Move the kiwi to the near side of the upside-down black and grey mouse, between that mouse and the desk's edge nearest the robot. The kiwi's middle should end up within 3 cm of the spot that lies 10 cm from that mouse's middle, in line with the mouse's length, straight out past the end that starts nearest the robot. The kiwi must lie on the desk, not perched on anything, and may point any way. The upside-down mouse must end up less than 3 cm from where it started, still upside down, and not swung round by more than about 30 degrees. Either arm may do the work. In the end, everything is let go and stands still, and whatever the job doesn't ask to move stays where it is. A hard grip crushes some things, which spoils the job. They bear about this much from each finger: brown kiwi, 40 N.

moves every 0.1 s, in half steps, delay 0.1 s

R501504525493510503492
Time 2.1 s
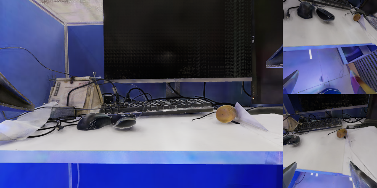C503 R555497316486521597598513512087 L456512308552542574584462462088

R501506547485518505492
R502494580484534511495
R503486605482544517500
R503492619478550518500
R504498621474554517500
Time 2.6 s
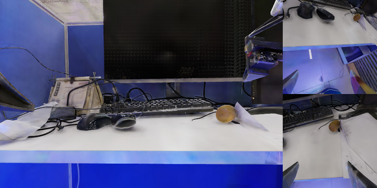C503 R553502335507543590597516484079 L456512308552542574584462462088

R505512619470556516500
R508522612465556513500
R511530606463554513500
R512532602461554513500
R513538598459554510500
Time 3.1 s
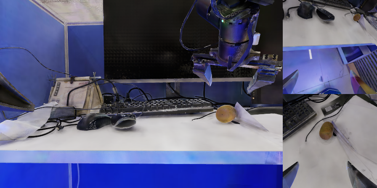C503 R551506367533569565580516442079 L456512308552542574584462462088

R514540595459554510500
R518546575462548509500
R521546557464544509500
R522540531470534506500
R525534507477524504500
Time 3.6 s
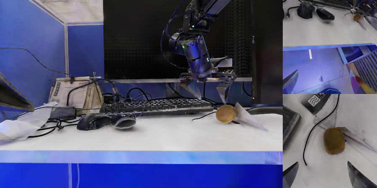C503 R553517389544585529552503415079 L456512308552542574584462462088

R517514495486512499500
R510500490492506498500
R504494491
R503494495
R503494495
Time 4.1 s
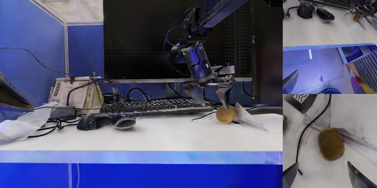C503 R555520389545587522547498412079 L456512308552542574584462462088

R503494495
R503494496
R502494498
R502496500
R502496500
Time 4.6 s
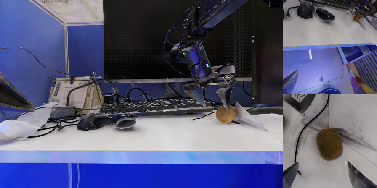C503 R555520388545587521547497412079 L456512308552542574584462462088

R502496500
hold
hold
R516512501
R528528502500502500500
R532538513
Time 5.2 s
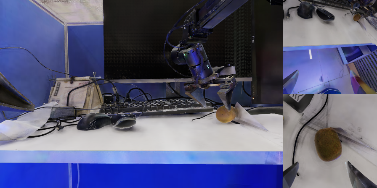C503 R557523388546586520546496412079 L456512308552542574584461462088

R533542519504504501500
R523538517
R516538511
R511530508
R507522506
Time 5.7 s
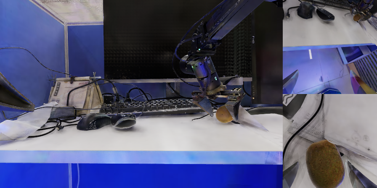C503 R562530391546586521544498410079 L456512308552542574584461462088

R504516503498498502490
R504512503498498502490
R502510500498500502481
R500508500500500502481
R500508500500500502481
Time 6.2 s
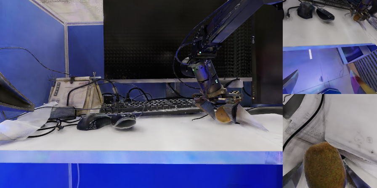C503 R563531391547586520545497411055 L456512308552542574584461462088

R500506502500500502481
R499502504500500502481
R498504502500500502481
R498504498500500502481
R500502498500500500490
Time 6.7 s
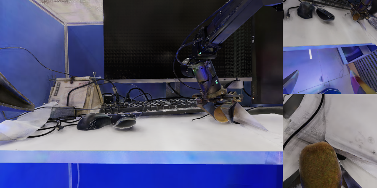C503 R563531391546586521545498411046 L456512308552542574584461462088

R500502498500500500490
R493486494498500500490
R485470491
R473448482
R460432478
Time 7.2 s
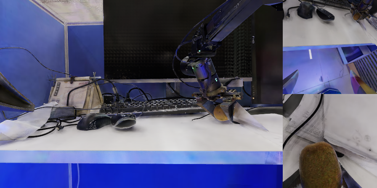C503 R561529389546587518545495411045 L456512308552542574584461462088

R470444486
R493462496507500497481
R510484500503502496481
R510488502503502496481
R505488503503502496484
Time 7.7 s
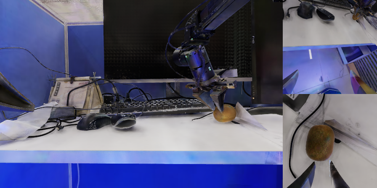C503 R556522388545587520545497411015 L456512308552542574584461462088

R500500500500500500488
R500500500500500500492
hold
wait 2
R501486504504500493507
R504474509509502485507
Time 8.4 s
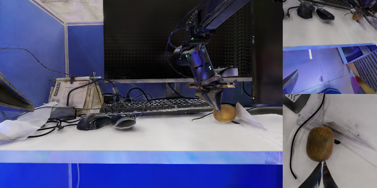C503 R557521388546587520545497411000 L456512308552542574584461462088

R507472514507502487534
R507480514501502494532
R509492506498500498540
R509502498496500497540
R504502499498500498527
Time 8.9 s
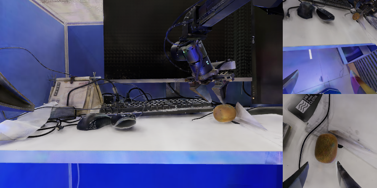C503 R558517391550584523544498410063 L456512308552542574584461462088

R502498500498500498509
R502500498
R503502496
hold
hold
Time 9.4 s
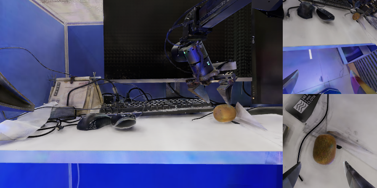C503 R558517390550584522544497410071 L456512308552542574584461462088

hold
hold
hold
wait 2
R509516504
R518534510
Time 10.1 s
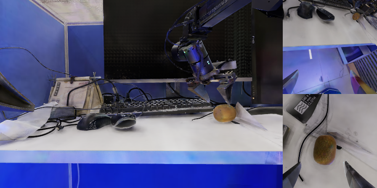C503 R558518390551583522544496410071 L456512308552542574584461462088

R525542515
R529540520
R523534517
R515530515
R508522510
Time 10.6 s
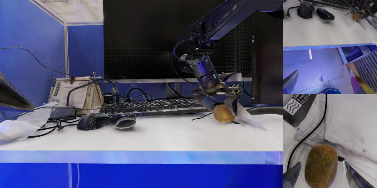C503 R565527393551583522544496410071 L456512308552542574584461462088

R505518507
R501512504502500502490
R500508502502500502490
R498504502499500504481
R498500502501500504481
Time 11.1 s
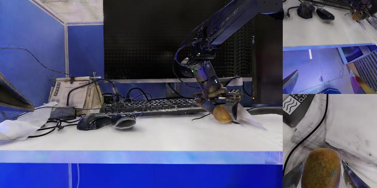C503 R566529394551583522544497410055 L456512308552542574584461462088

R498502500502500502481
R498502502500500502481
R498500500500500502481
R498502500500500502481
R498502500500500502490
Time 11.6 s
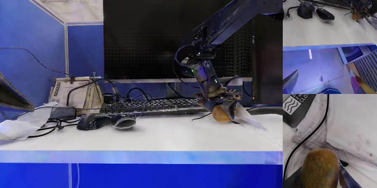C503 R565530394551583522544497410046 L456512308552542574584461462088

R498500500500500502490
R498500500500500502490
hold
hold
hold
hold
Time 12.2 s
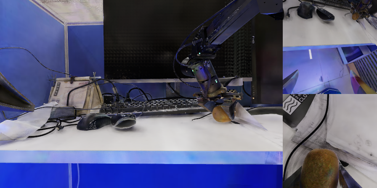C503 R565530394550583522544497410046 L456512308552542574584461462088

hold
R493484494
R487468491
R473446482
R461426480
R474442489505500497490
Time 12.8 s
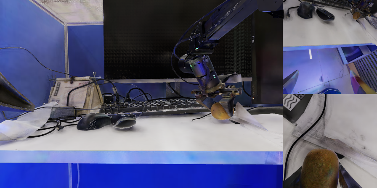C503 R561523391549585521545496411046 L456512308552542574584461462088

R493470496
R508488502503502496490
R509490504505502495490
R507490506505502497490
R507488507505502497490
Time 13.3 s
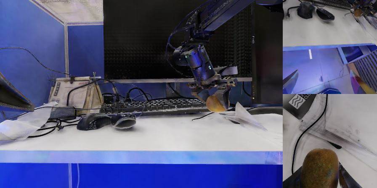C503 R559521390549585521545496411046 L456512308552542574584461462088

R505488507505502497490
R506496501
R504500499
hold
hold
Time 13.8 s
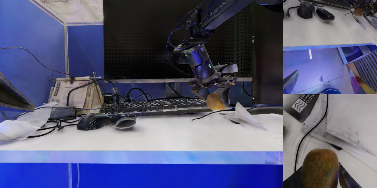C503 R559519390550584522544497410046 L456512308552542574584461462088

hold
R478492485500492498490
R457486469500482498490
R417476455504470501490
R392470448505462503490
R383480442504458503490
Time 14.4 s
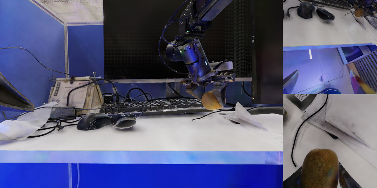C503 R547516380547583529558496418046 L456512308552542574584461462088

R384488440502458502490
R386498440502460502490
R384500440501460504490
R381506441501460504490
R381510441499460504490
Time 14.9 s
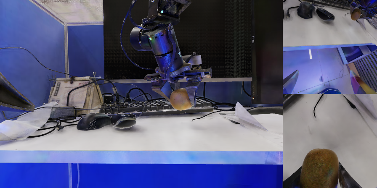C503 R520516364535583544581497442046 L456512308552542574584461462088

R381522441499458504490
R383530442499458504490
R397538455499464504490
R413546464499468504490
R447554479498476502490
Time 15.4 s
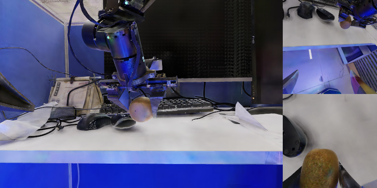C503 R496522351520583553595498468046 L456512308552542574584461462088

R469550492496482501490
R482534500497488504490
R488524500497494504490
R492516498
R493512496
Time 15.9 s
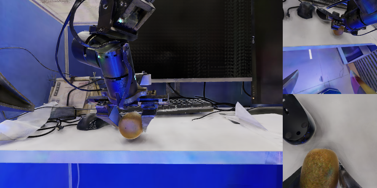C503 R493528350516583554597497475046 L456512308552542574584461462088

R493510496
R493510496
R493510496
R495506497
R495506497
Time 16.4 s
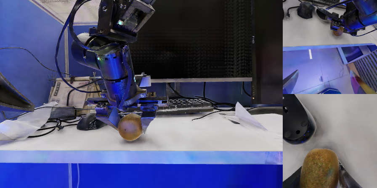C503 R493529350516583553597498475046 L456512308552542574584461462088

R496504497
R498504498
R498504498
hold
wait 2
R500502498500500500523
